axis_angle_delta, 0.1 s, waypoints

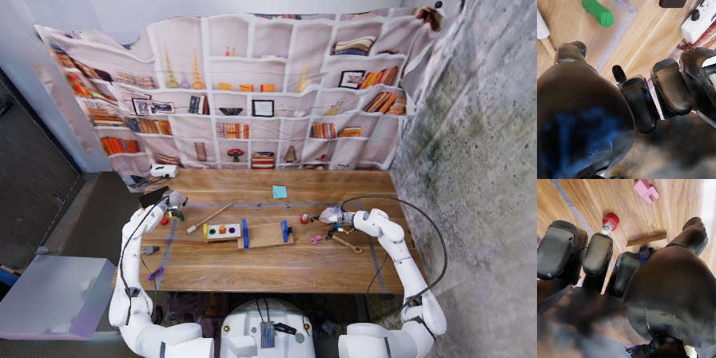R 513 -242 187, -17 30 -94, -87 -50 0, 91, tips 32 -116 241, 30 -226 240, 36 -146 143, 59 -145 137, 72 -151 119. L 656 431 143, 15 16 -98, 98 -14 13, 42, tips -47 147 226, -45 201 224, -21 159 126, 2 160 127, 18 171 111. Camera -65 37 1289, 62 -3 -78, -2 -100 2

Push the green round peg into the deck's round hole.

right position: 0.0 -0.1 0.0; rotation: 0.16 -0.86 -0.48 0.1; gripper: 9.2; thumb: 0.0 -0.1 0.0; index: 0.1 0.2 0.0; middle: 0.0 0.0 0.0
left position: 1.2 1.5 -1.1; rotation: -0.58 0.41 0.70 7.9; gripper: 4.4; thumb: 0.0 0.0 0.0; index: 0.0 -0.1 0.0
